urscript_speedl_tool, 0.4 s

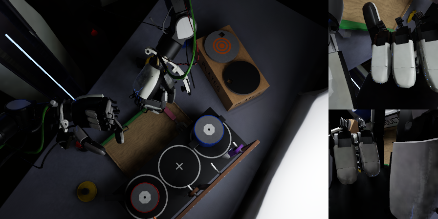R -130 657 103, 50 30 -81, -78 -24 -57, 33, tips 45 100 69, 47 42 74, 22 74 7, 36 73 -8, 46 74 -26. L -2 777 242, 0 100 -1, -74 0 -67, 30, tips 47 -96 65, 47 -40 69, 24 -71 8, 36 -69 -6, 50 -67 -21. Camera 833, 0 96 28, 100 0 0

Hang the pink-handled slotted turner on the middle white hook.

speedl(in_tool([-0.020, 0.027, -0.034, 0.00, 0.13, -0.07]), a=5) # right
rq_move(177) # right
set_thumb([0.000, 0.000, 0.000]) # right
set_index([0.000, 0.000, 0.000]) # right
set_middle([0.000, 0.000, 0.000]) # right
set_ring([0.000, 0.000, 0.000]) # right
set_little([0.000, 0.000, 0.000]) # right
speedl(in_tool([0.000, 0.000, 0.000, 0.00, 0.00, 0.00]), a=5) # left
rq_move(184) # left
set_thumb([0.000, 0.000, 0.000]) # left
set_index([0.000, 0.000, 0.000]) # left
set_middle([0.000, 0.000, 0.000]) # left
set_ring([0.000, 0.000, 0.000]) # left
set_little([0.000, 0.000, 0.000]) # left
